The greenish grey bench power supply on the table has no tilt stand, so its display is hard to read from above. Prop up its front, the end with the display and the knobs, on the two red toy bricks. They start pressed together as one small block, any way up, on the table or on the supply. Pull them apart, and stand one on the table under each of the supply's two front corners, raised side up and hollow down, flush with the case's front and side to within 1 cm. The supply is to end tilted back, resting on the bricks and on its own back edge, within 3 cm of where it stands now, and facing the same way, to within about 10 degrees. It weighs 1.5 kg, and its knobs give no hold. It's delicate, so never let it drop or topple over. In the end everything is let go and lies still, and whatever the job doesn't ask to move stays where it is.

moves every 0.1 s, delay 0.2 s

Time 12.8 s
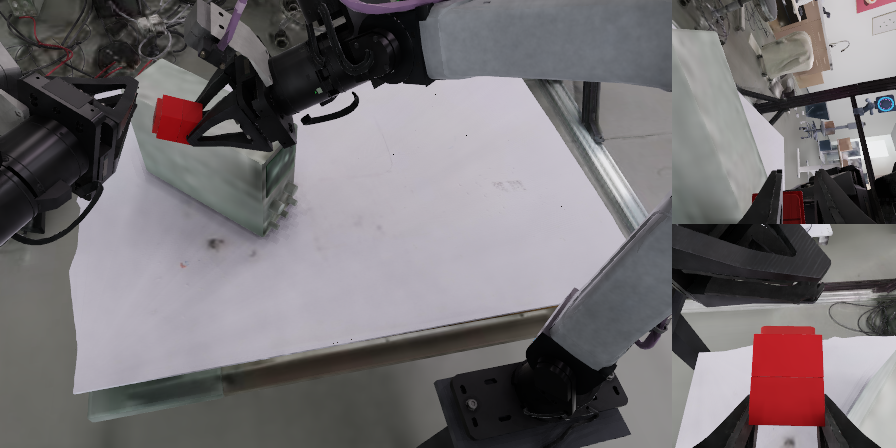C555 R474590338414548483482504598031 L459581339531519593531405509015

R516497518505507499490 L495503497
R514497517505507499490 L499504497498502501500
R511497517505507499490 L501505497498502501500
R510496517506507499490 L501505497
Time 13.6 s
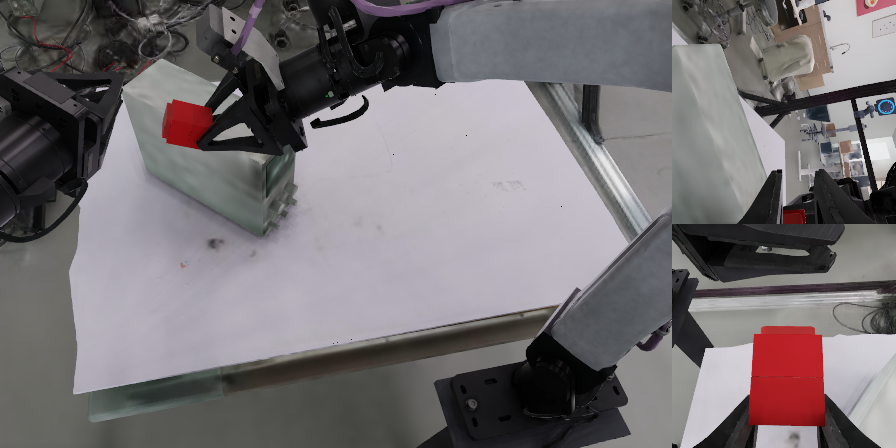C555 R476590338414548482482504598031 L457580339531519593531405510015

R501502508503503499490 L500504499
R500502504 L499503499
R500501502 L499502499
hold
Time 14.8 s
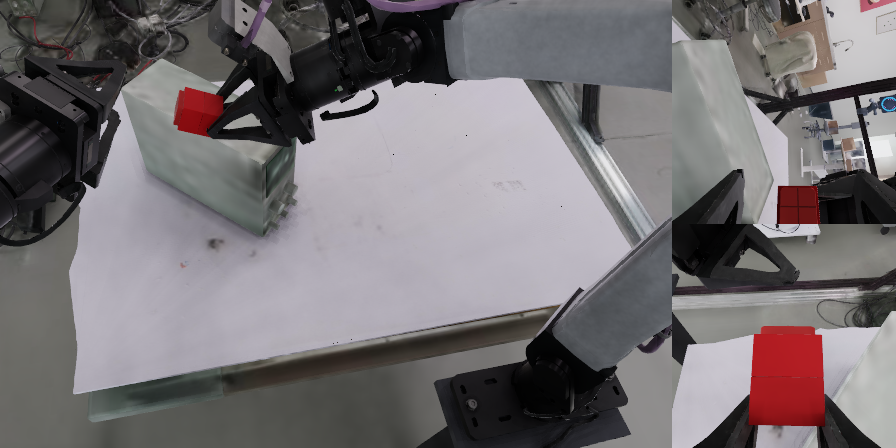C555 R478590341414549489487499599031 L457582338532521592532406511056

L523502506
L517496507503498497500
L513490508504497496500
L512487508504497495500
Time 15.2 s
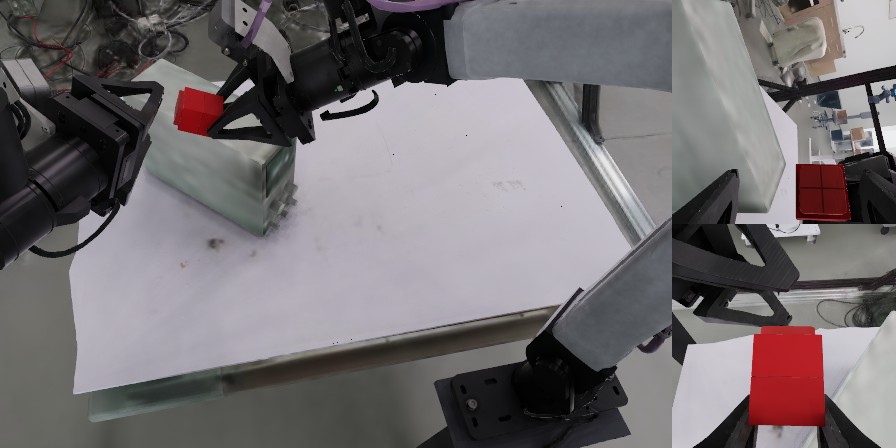C555 R478590341414549489487499599031 L464588338535526590536407513060

L514487508504497496500
L513487508504497496500
L511487508504497495500
R499499499 L512488507504498495500
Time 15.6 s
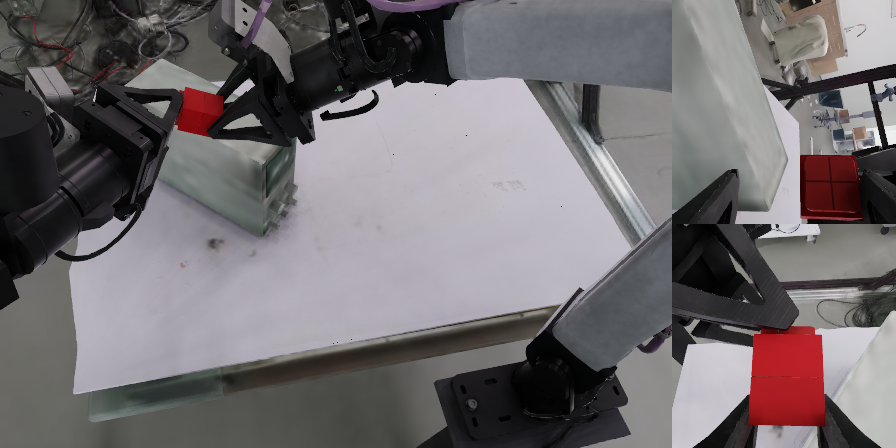C555 R478590342414549489487500599031 L467589339534526590536408513060

R498499498 L514489506504499495500
R498499498 L514489505503500496500
R498499498 L514489504503501496500
R498499498 L514490503502502497500
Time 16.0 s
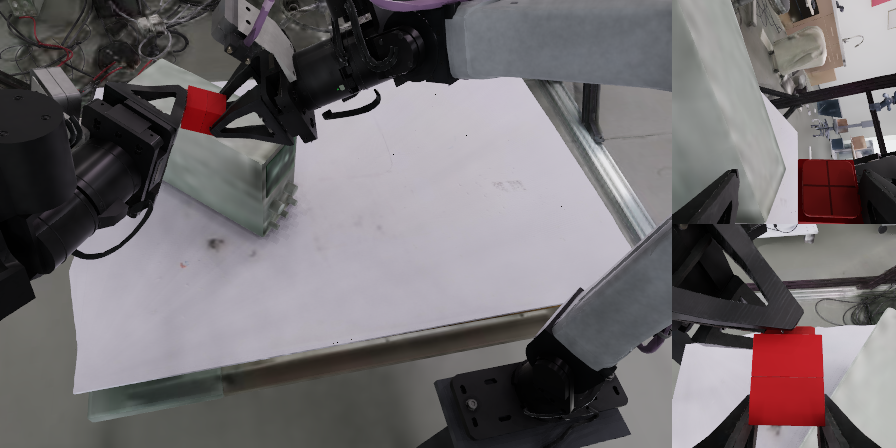C555 R479590342414549489488500599031 L468589340530524592535407513060

R498499498 L514490502502503496500
R498499498 L514490502502503496500
R498499498 L514490502502503496500
R498499498 L514490502502503497500
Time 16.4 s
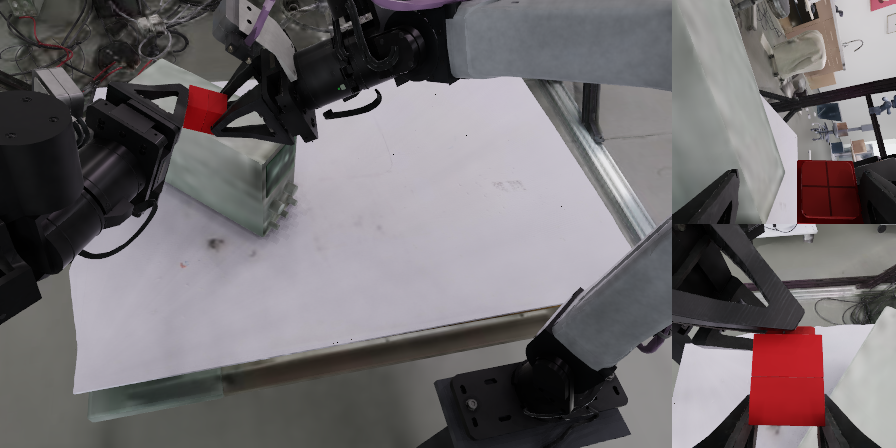C555 R479590343414549490488500599031 L468589340529524593534407513060

R498499498 L514490502502504497460
L508491502502502497460
R501500504 L501494502501500498473
R501500503 L498499502500499499485
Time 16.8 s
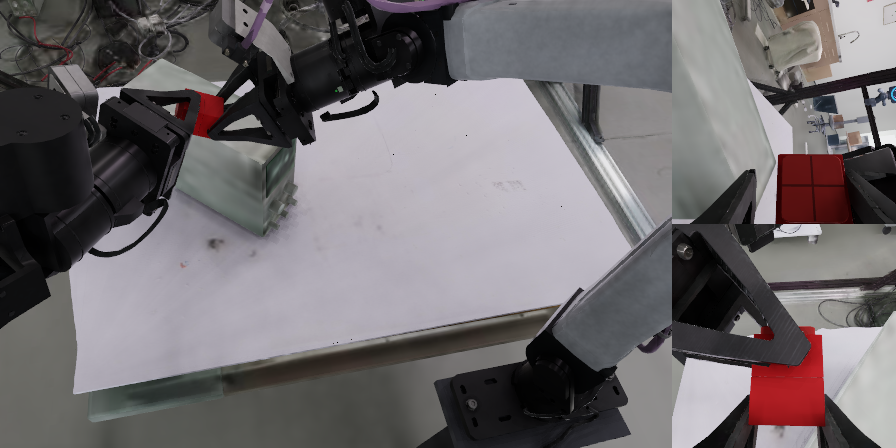C555 R478590341414549488486500599031 L472587340533522592533406511036

R501500503 L498499502500499499485
R500500503 L498499502500499499485
R500500502
hold
hold
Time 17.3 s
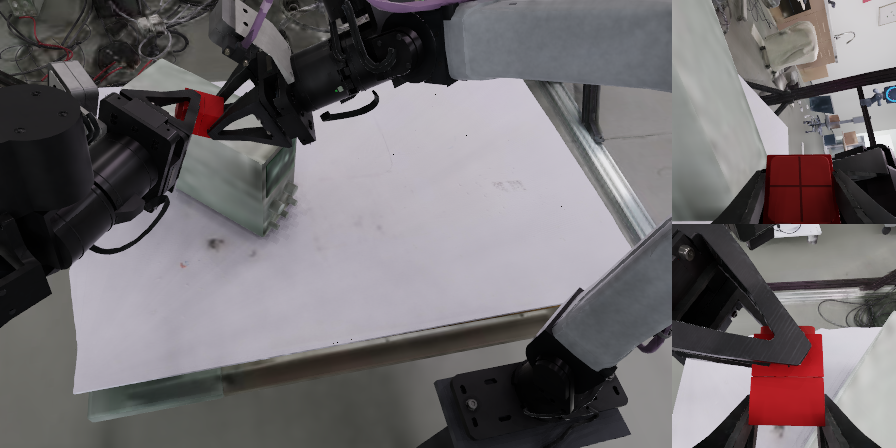C555 R478590341414549488486500599031 L473587341533522592533406510030

hold
R501500501 L496498500
R502501502 L493497499
R504501501 L487495498
R506502501 L481493497
R509504501 L477493496
R512507501498501498490 L475495496
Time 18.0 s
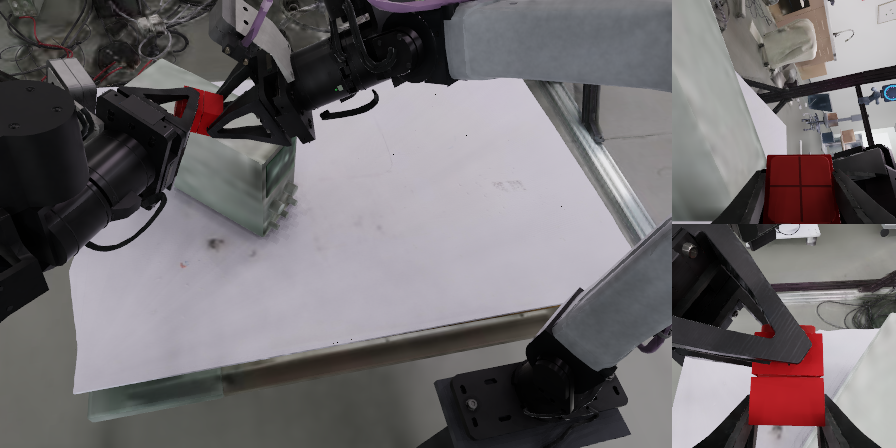C555 R478589341413548488486499599031 L472586341535521591531406510030

R514511501498502496490 L476499496500497502490
R512510498498502496490 L485508493497500503490
R511510496497501497490 L489514491496501505490
R512508496498501497490 L490515491496501505490
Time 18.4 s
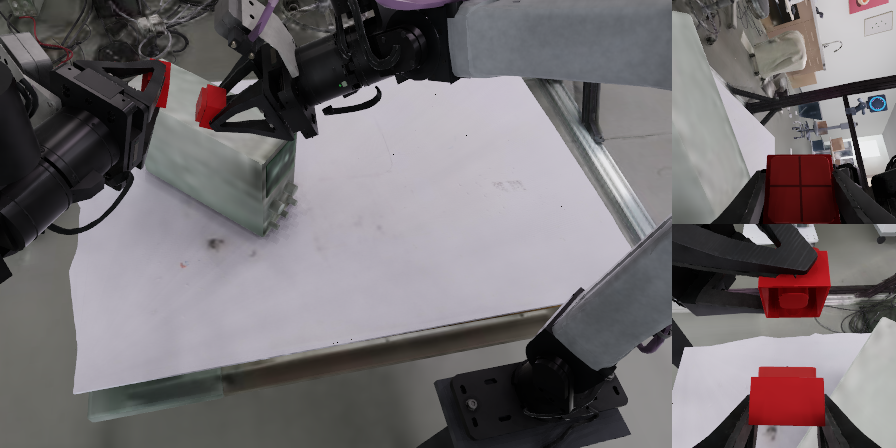C555 R479589343412547489486498599031 L465580342532516593528404507030

R512507497498501497490 L490513491496501505490
R511506497498501498490 L492513492496501504490
R510505496 L493513493496501505490
R510505496 L495513493497502505490
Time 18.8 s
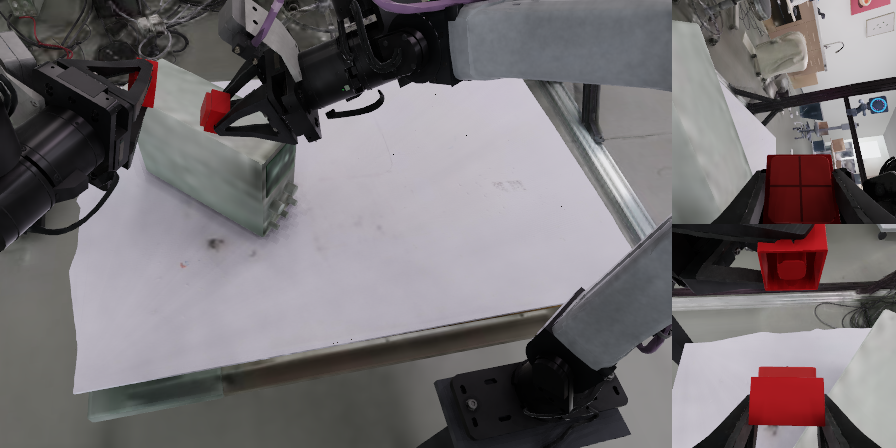C555 R480590343413548489486498599031 L462579341532517593528404508030

R509504496 L495513493497501505490
R508503496 L496513493497501504490
R507503496 L497513493497501504490
R504502497 L497513494497501504490
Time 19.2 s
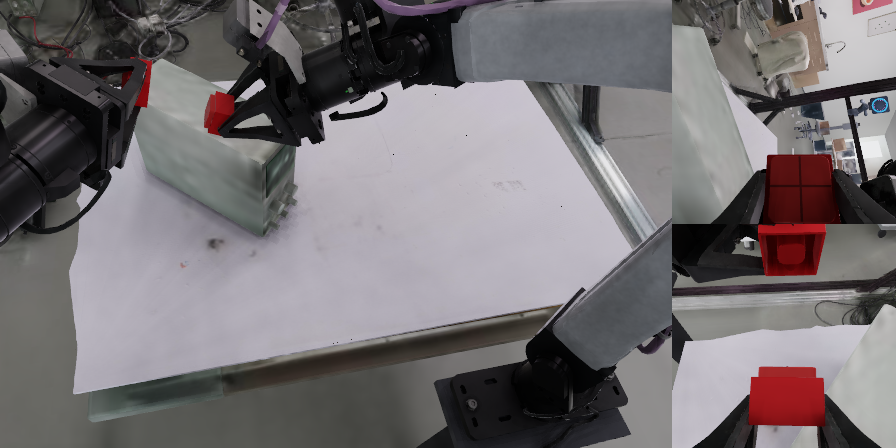C555 R481591343413548489487499599031 L461579341532518593528404509030

R502502498 L497513494497501504490
R501502499 L497513494498501504490
L498511495498501504490
L499508497499501503490
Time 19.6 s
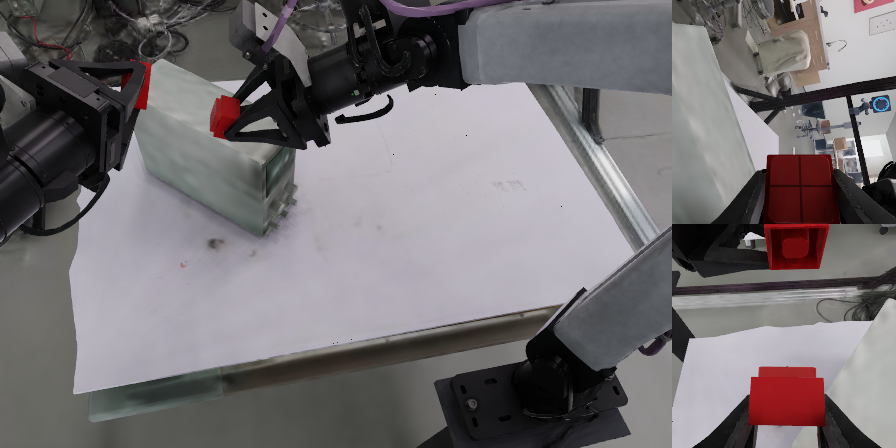C555 R482591342413549489487500599031 L461580340533519593529405509030

L500503499
hold
hold
hold
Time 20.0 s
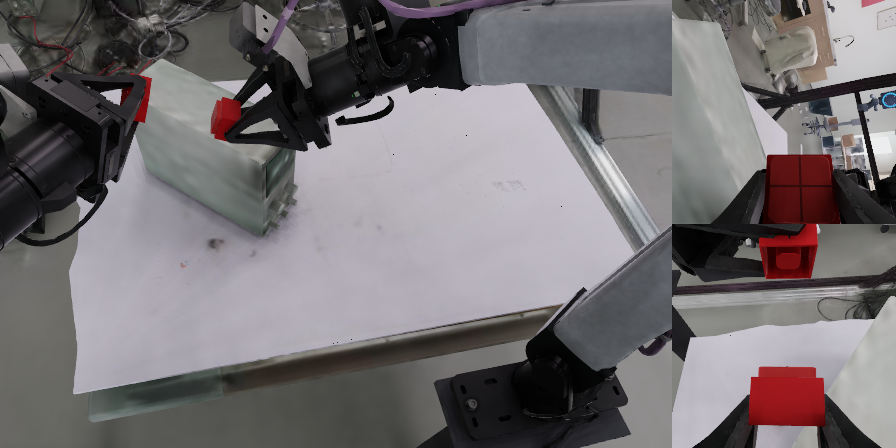C555 R482591342413549488487500599031 L461583339533522592532406511030

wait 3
L500498500
L500498500
L500498500
hold
hold
R492500495500501498490 L490497498
R483501489499503495490 L480496496
R466505480497509490490 L461494491
R450507471496513487490 L450496487
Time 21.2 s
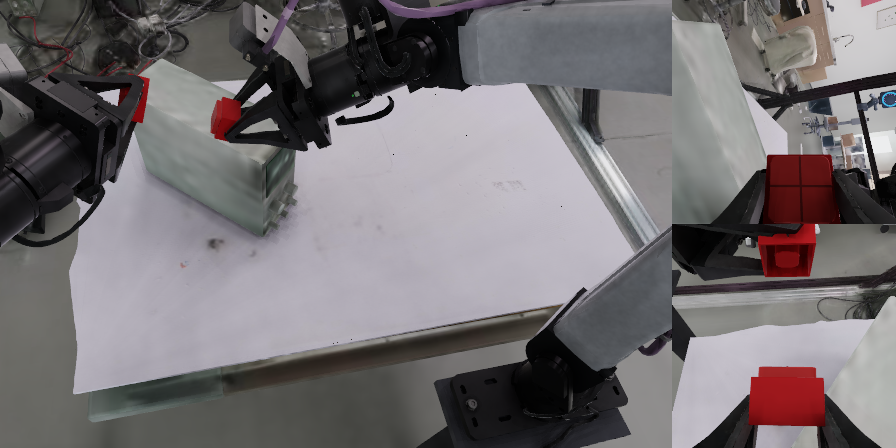C555 R482591341414549489487501599031 L459582339533520592531406510030

R440516472496520484490 L452501485496503502490
R437529480496527482490 L464507485494506502490
R446553494496533480490 L486514489493508502490
R455567504498537481490 L500516492493509501490
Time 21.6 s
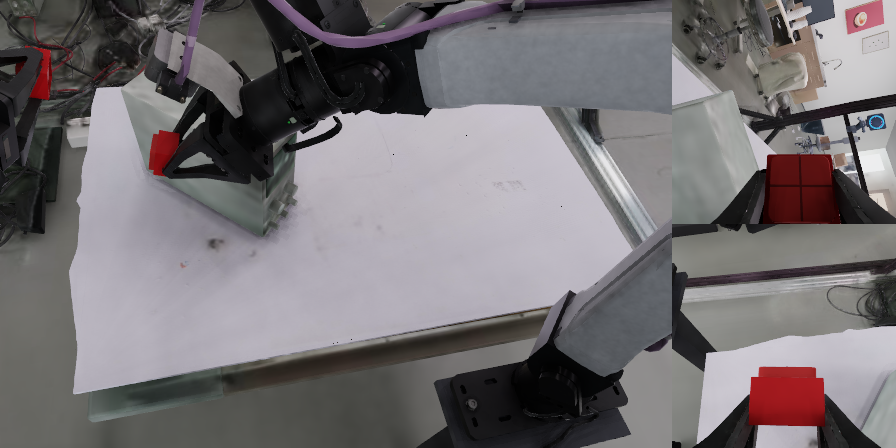C555 R467593327419558490491504600031 L439576337525515596529405507030

R468575516502537486490 L508514495494508501490
R475575523505535491490 L507510496495506501490
R481567526507529497490 L504508498496503501490
R485563523507524500490 L502506499497502500490
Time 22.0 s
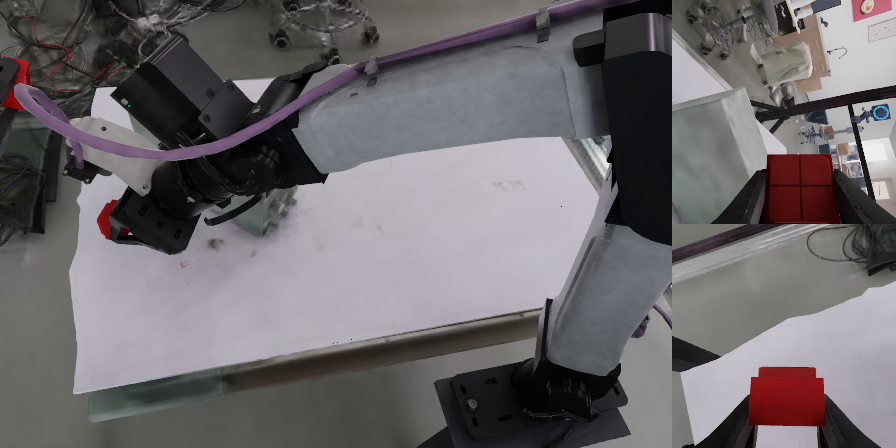C555 R455614322434575507517506598031 L437578335531518593531405508030

R489552517506517502490 L502505499
R490543511504511503490 L501504500
R492529508504507503490 L501504500
R492520506503505503490 L500503500
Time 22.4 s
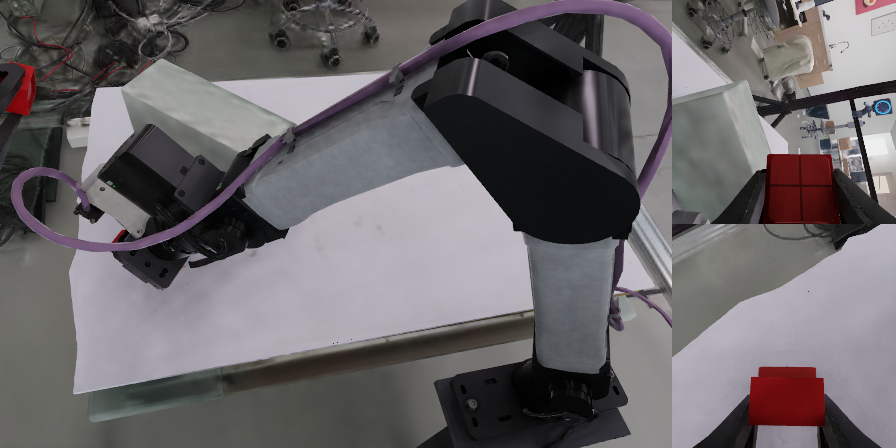C555 R452634326440577522535501594031 L437578334533519592531405509030

R494514504503504502490 L500502500
R496513502502504501490
R498513502502504500490
R500514501502503499490
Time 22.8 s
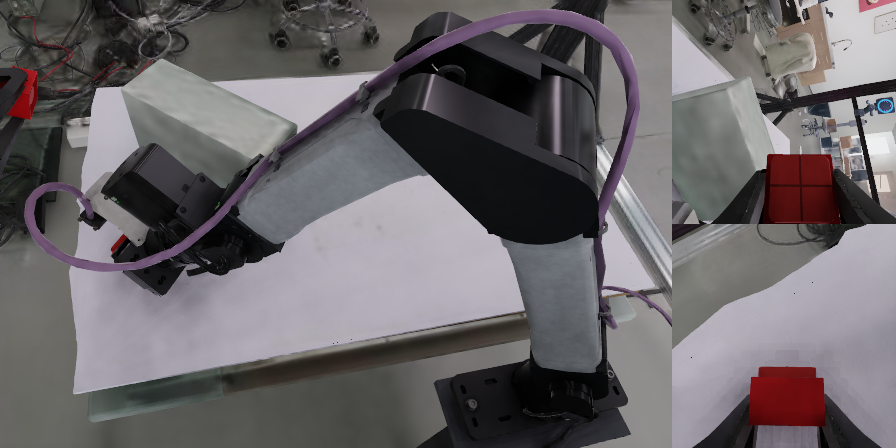C555 R451637328438575525537500593031 L438579334533521592531406510030

R501515500501503498523
R501516500501503498523
R501514500501502498517
R501508501
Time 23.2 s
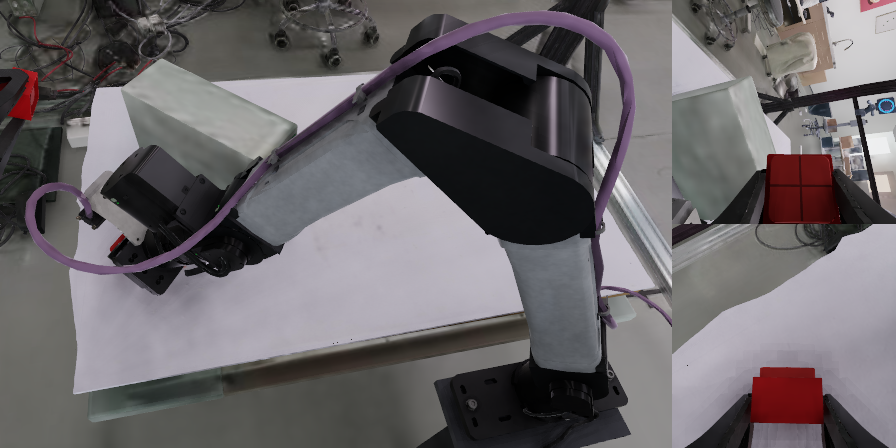C555 R450638328438574526538500592044 L438580334533521592531406511030

hold
R499498501
R502495499
R504492498
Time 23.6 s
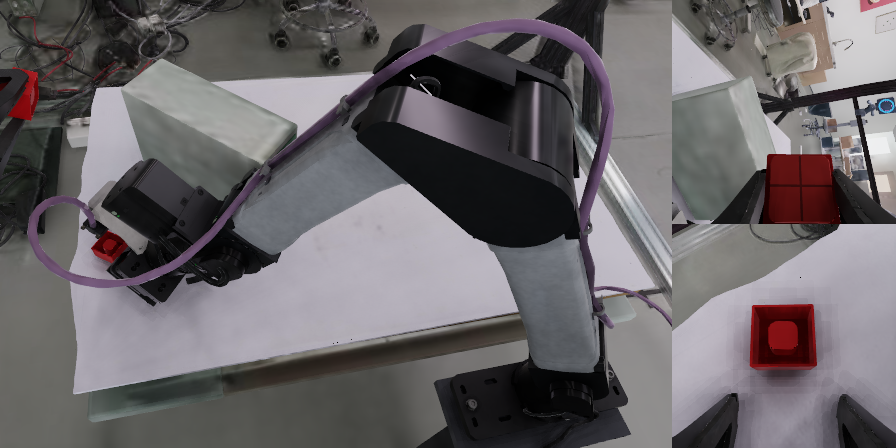C555 R451641328440575527540499592052 L438580334533521592531406511030

R511482494
R515470492
R522453491500500500538
R521437494500500502538
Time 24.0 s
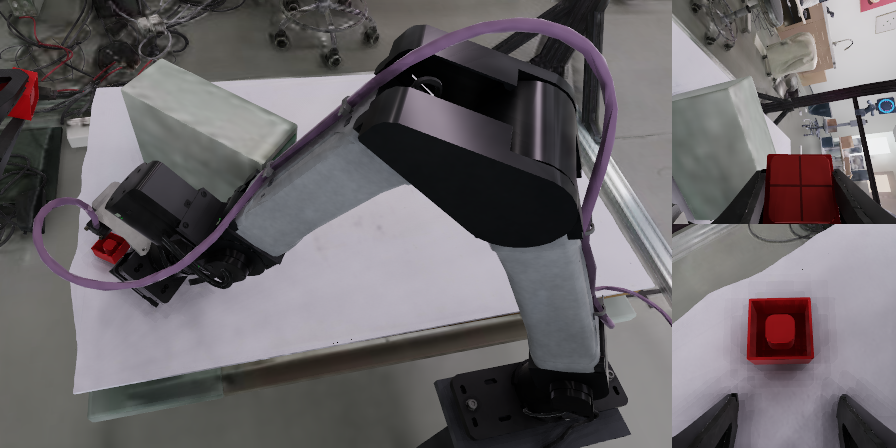C555 R453641327440575528540498592052 L438580334533521592531406511030

R522425502500501502521
R525422508
R529424515499501497500
R530422523498501496500
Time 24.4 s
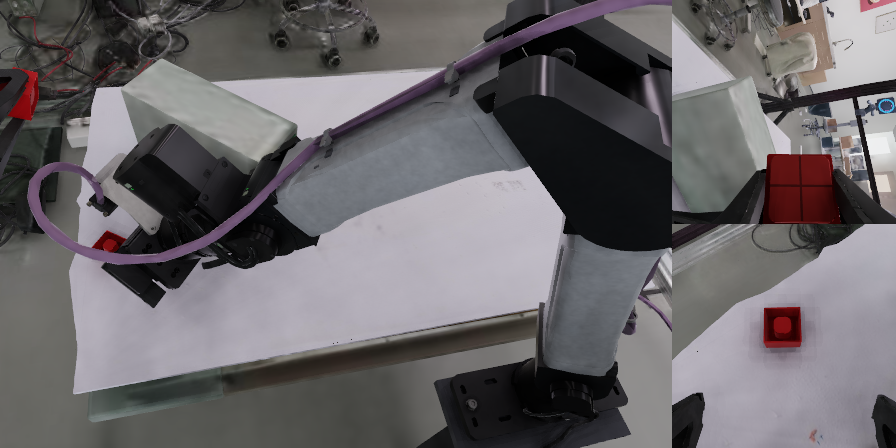C555 R458624326438573528540499591090 L438580334533521592531406511030

R533421529498501496500 L507507500501502506490
R538424529498500495500 L514514499501504512490
R547444531498499494500 L530530497503509525490
R553462534497499494500 L541544495504512536490
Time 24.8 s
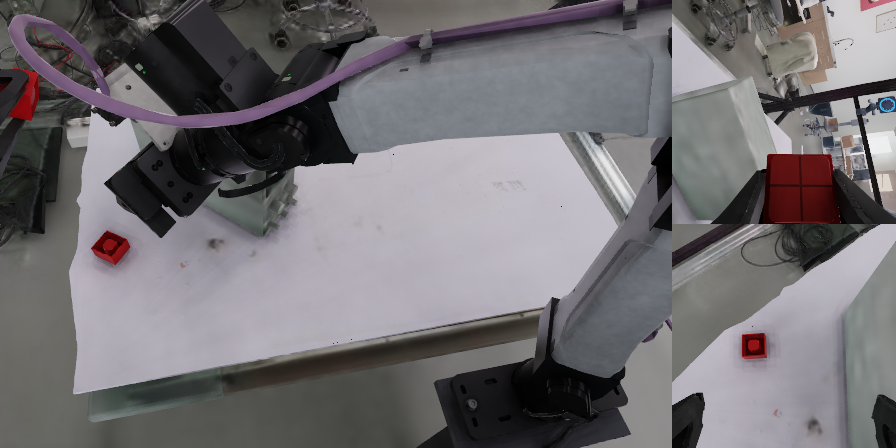C555 R464600335439573532546499589090 L438580334534522592533406510030

R555492534497498494500 L548558494507516547490
R550510533497497496500 L547560495510517553490
R536517521498496498500 L545557497516520556490
R524518512499494500500 L544552498520522556490
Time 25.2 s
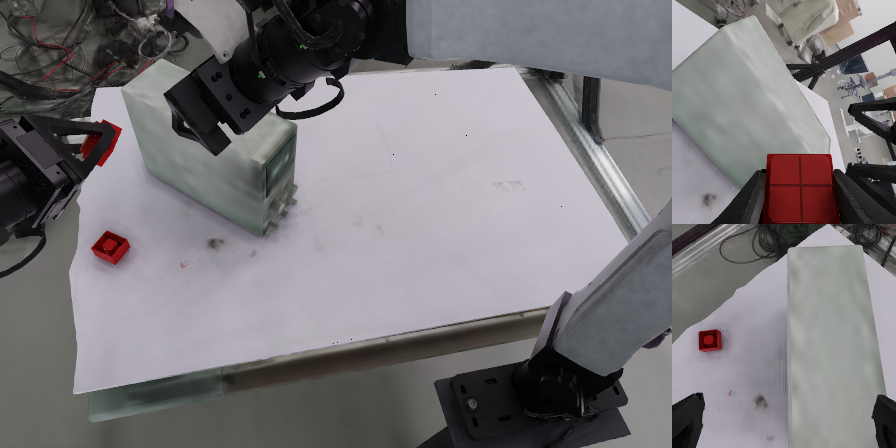C555 R479591350445576534551498586090 L454594332542534584563423500030

R509503503501494503500 L541549499522522552490
R500492500502494505500 L539546500522522548490
R498486499503495505500 L531541503520516536490
R499486499502496504500 L526536506518512525490
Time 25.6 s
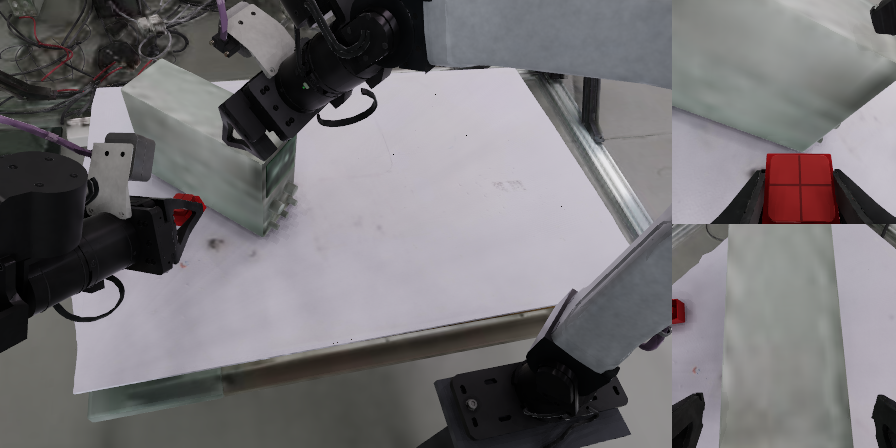C555 R487600355448580531551499586090 L471615329542549576590468471030

R501487499502496503500 L519525509515505512490
R501488498501497503500 L516517510512501504490
R501488499501497503500 L512503510510499498490
R501490499 L509495509509498496490
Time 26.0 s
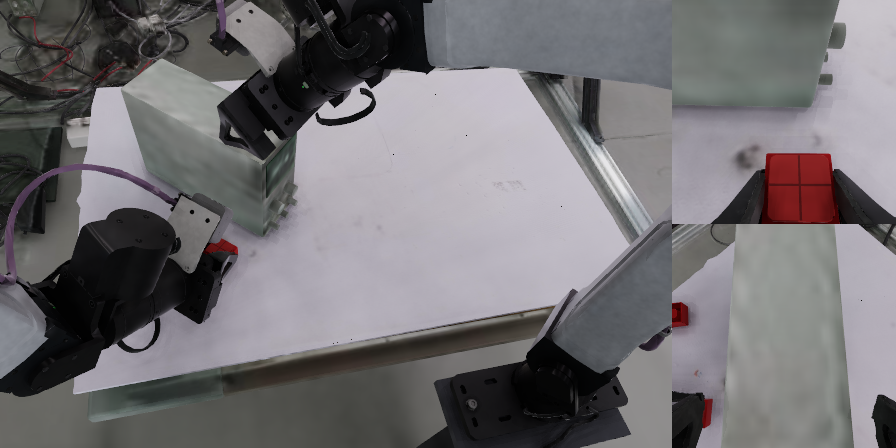C555 R487599355446578531549499587090 L479633328539555574589498455030

R501495499 L505491507507498496490
L503493504505499497490
L501497502
hold
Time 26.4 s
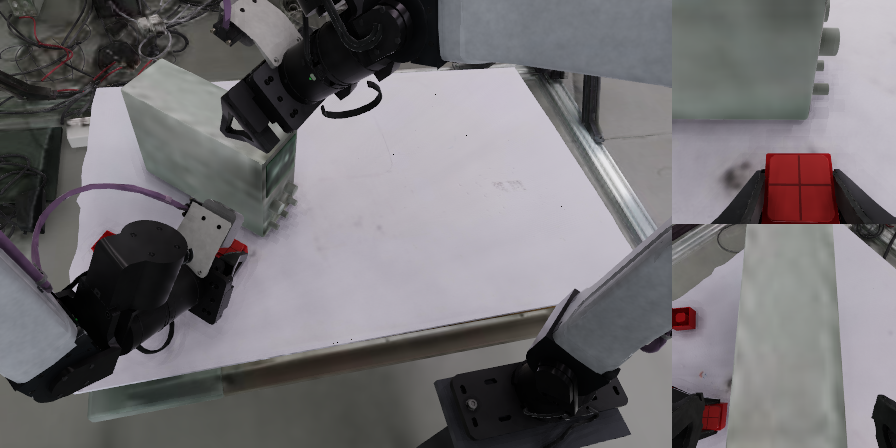C555 R487596355443576531547499588090 L481633330539549577589500455030

hold
L499502499
L499502499
L499502499
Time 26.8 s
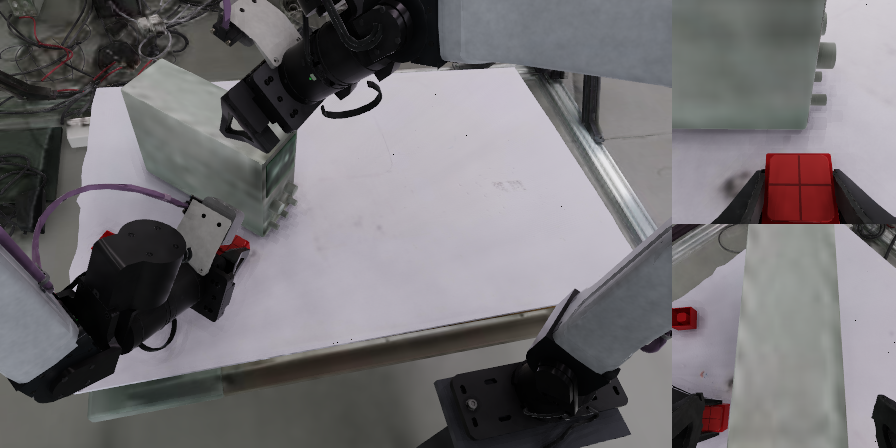C555 R487596355443576531547500588090 L482632330540547578589499455030

L499501498
L499501498
L499501498
L499501499
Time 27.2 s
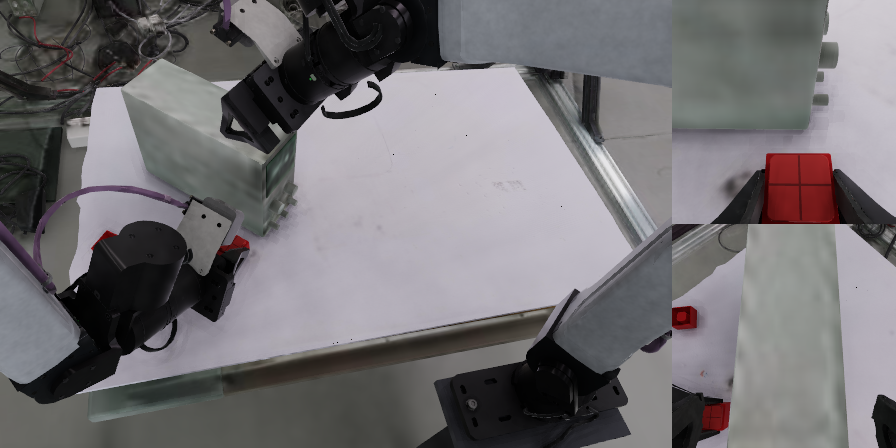C555 R487596354443577530547500588090 L482632330540547579589500455030

L499501499
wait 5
R500503500
R500506500
R499513499500501499500
R499520499
R498527499
R497531500
R495531501
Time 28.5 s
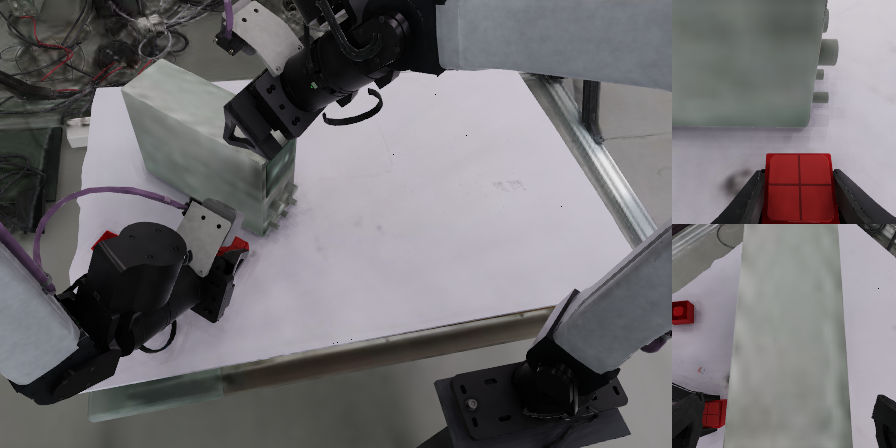C555 R488599354444577530547499588090 L481633330539547579589500455030

R494530502
R494522502
R494515502
R494509502
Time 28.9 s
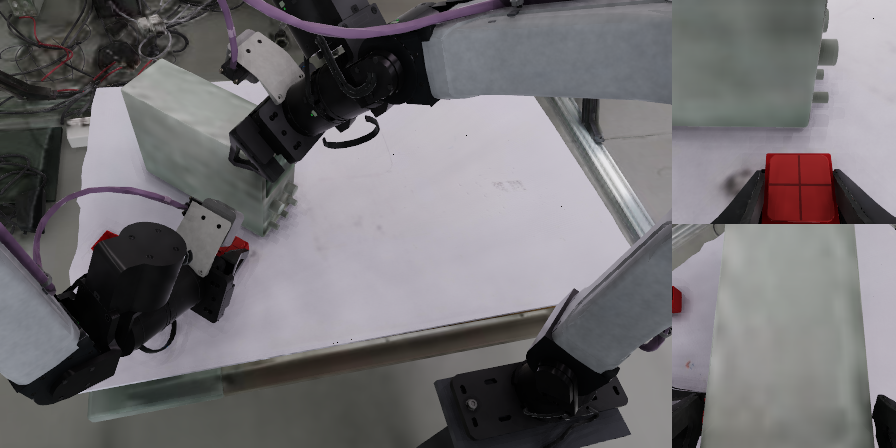C555 R488607354445578530547499588090 L481633330539547579589500455030

R495507501
R496509500
R497510499
R498509499
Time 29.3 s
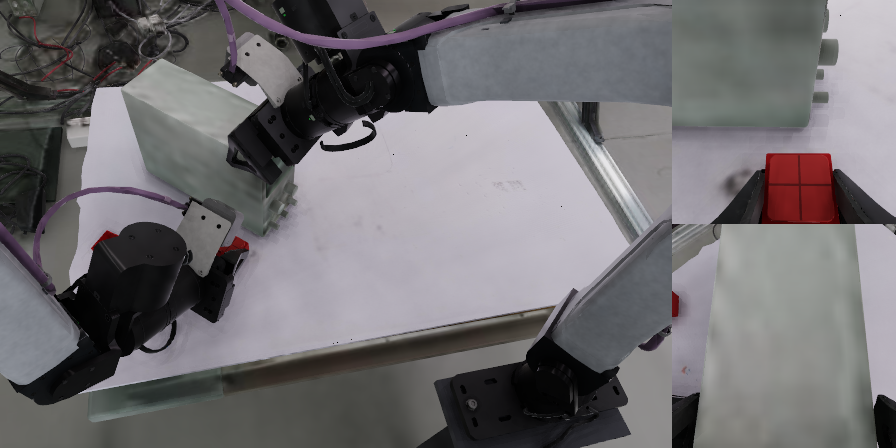C555 R488608354444577531548499588090 L481633330539547579589500455030

R499506499
R499501499500500501473
R498500499501500501473
R499500500501500500482
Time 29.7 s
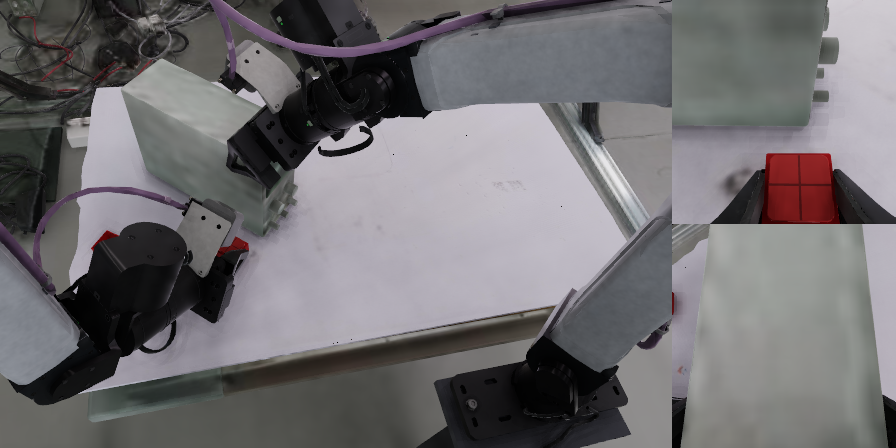C555 R487610354444577531548500588086 L481633330539548579589500455030

R499500500501500500482
R499500500501500500482
R498497500
R498495500500500499490
R496491502499500497490
R493486504498500495490
R491481507496498492490
R489475511496497491490
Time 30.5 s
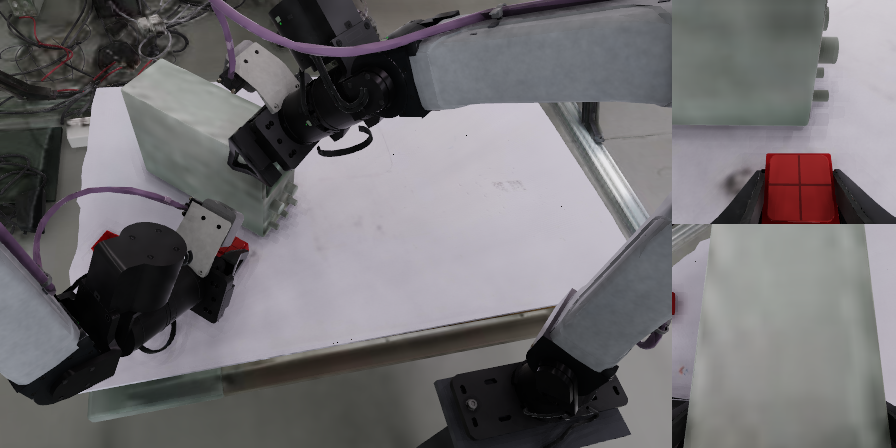C555 R487610354445578530548500588082 L481633330539548579589500455030

R489470515496494492490
R490468517497492492490
R492468518497488493490
R493468519498485494490
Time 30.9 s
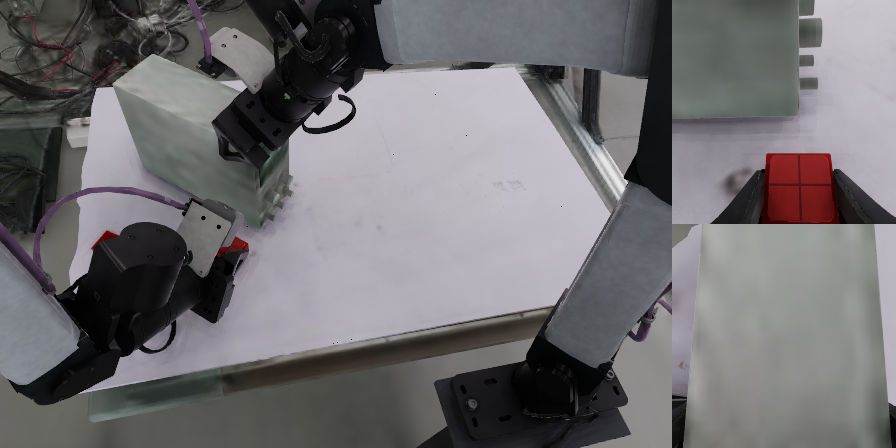C555 R484609357455586524546500589082 L481633330539548579589500455030

R494469521498482495490
R495470520499482497490
R497473514499485499490
R498475510500485501490
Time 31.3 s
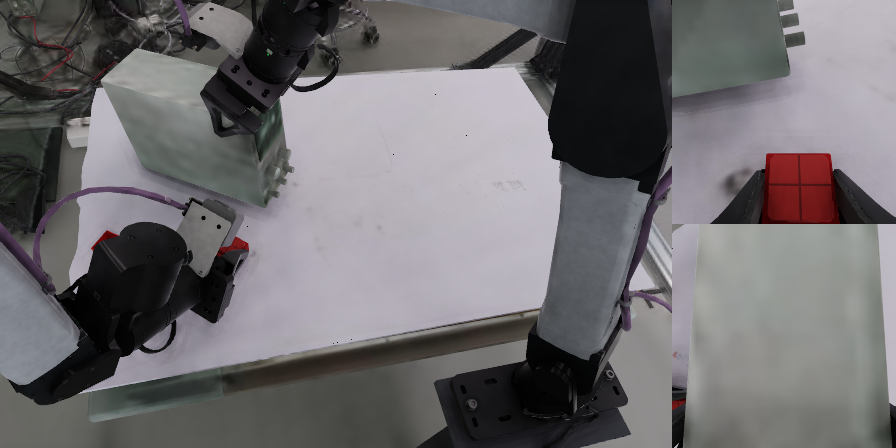C555 R482605363463592515536500593082 L481633330539547579589500455030

R498475508500486502490
R498475507500486502490
R498475505500487503490
R498475505500488504490
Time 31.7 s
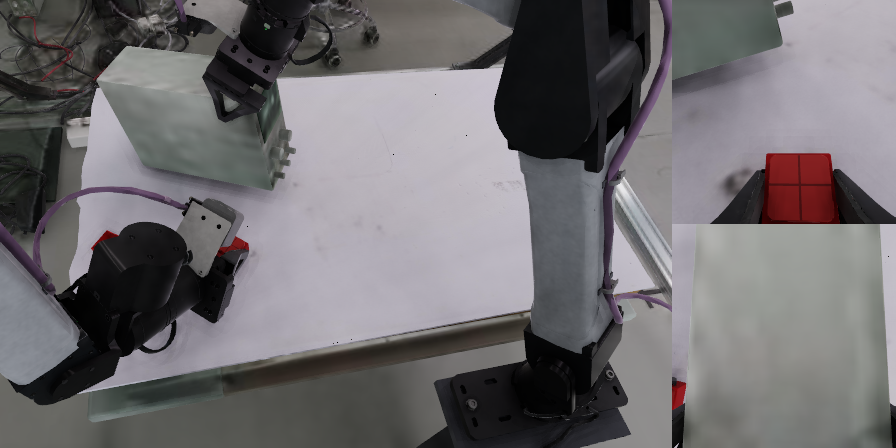C555 R481604368466594510525499597082 L481633330539547579589500455030

R498476504500487504490
R498476503499488504490
R498476502499489505490
R498476499499491505490
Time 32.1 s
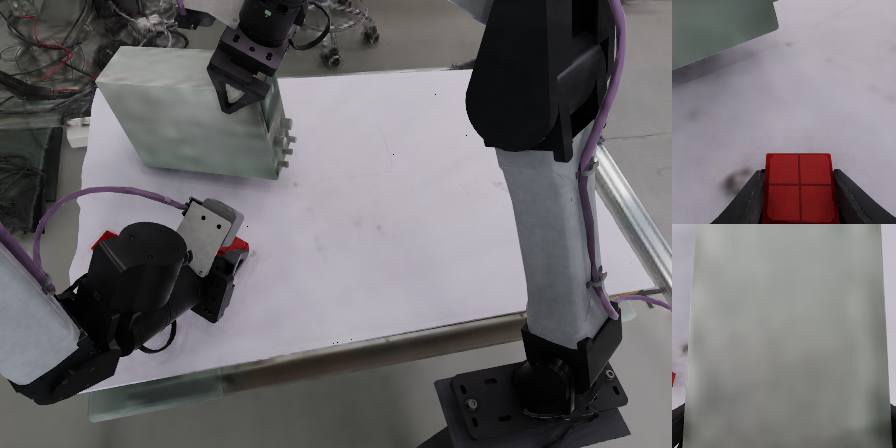C555 R481603371467594506517499599082 L481633330539547579589500455030

R498477497499493506490
R498477495499494506490
R498477494499495506490
R497477494499495506490
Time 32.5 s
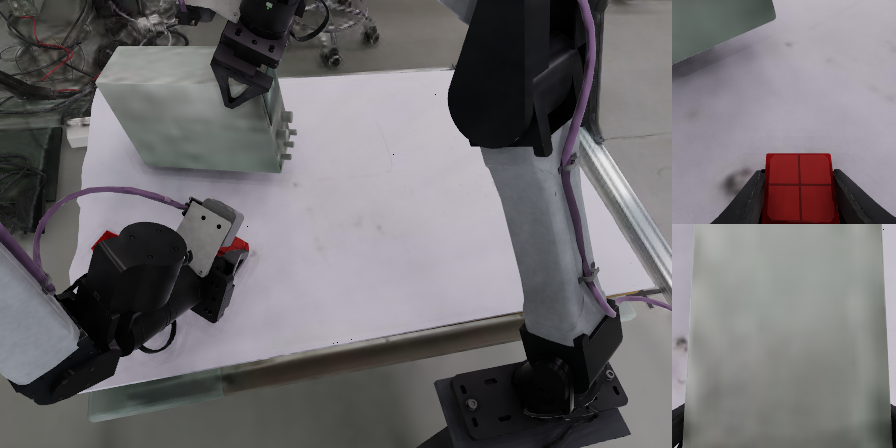C555 R481603373468595505512499599082 L481633330539547579589500455030

R497477494499495506490
R497477494499496506490
R497478494499497506490
R495479495499498507490
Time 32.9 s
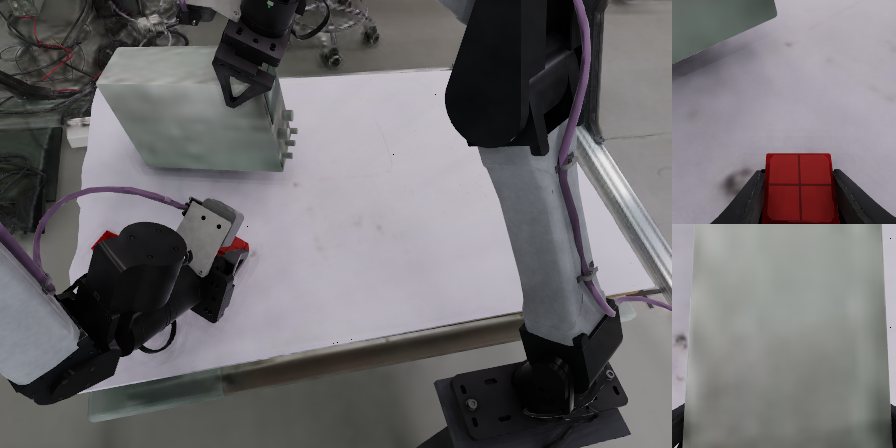C555 R482603373469595504510499599082 L481633330539547579589500455030

R492481498501499508490
R491483500502499508490
R491484501503500507490
R491485501503500507490
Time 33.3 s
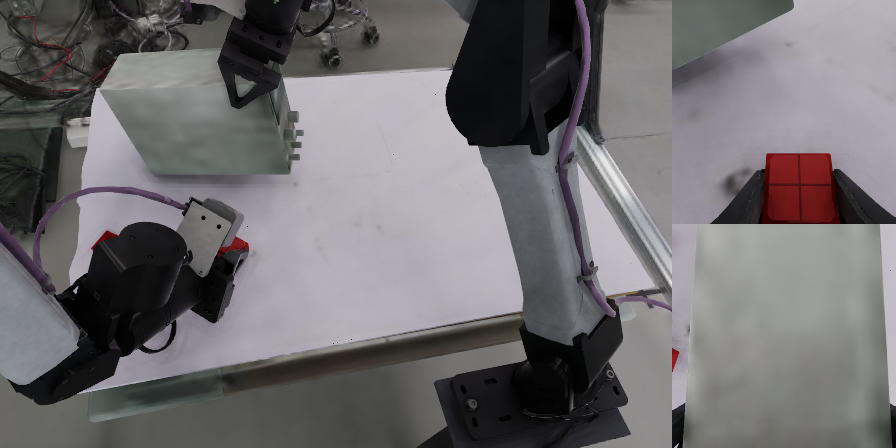C555 R483602371469595500509503600082 L481633330539547579589500455030

R491485502503500506490
R493486502503500506490
R494486503503500505490
R496488503503500504490
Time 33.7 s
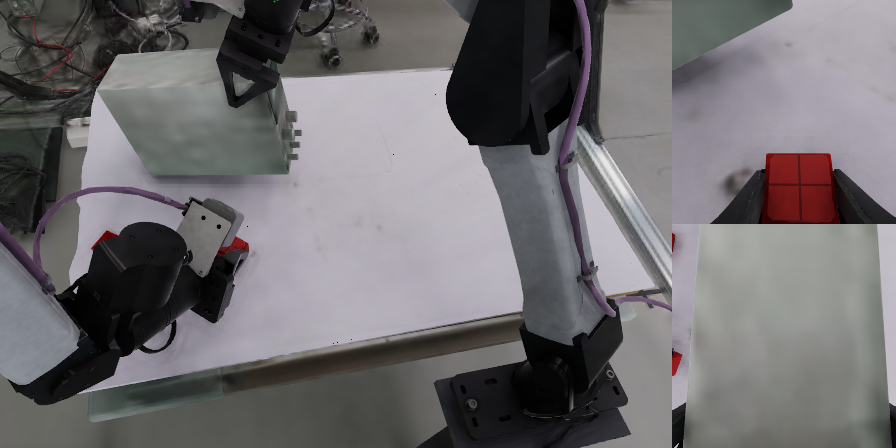C555 R482601371467595499508503600082 L481633330539547579589500455030

R498490502503500503490
R499492502503501502490
R500494502
R501498502
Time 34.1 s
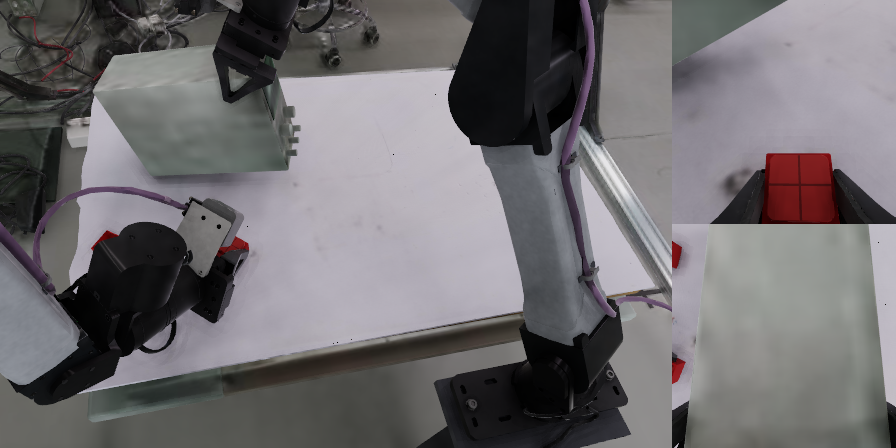C555 R481599371464593500507503600082 L481633330539547579589500455030

R501501503
R501504503
R501504504
R501504504
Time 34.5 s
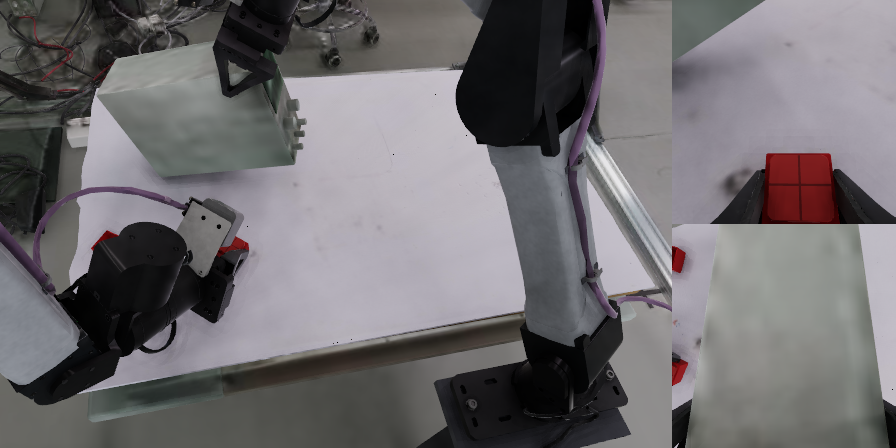C555 R481597371462593501508502600082 L481633330539547579589500455030

R501504503 L503501505
R500504503 L506501510
R500503503 L513502520
R501503503 L517505529
R501503503 L519511535498500502490
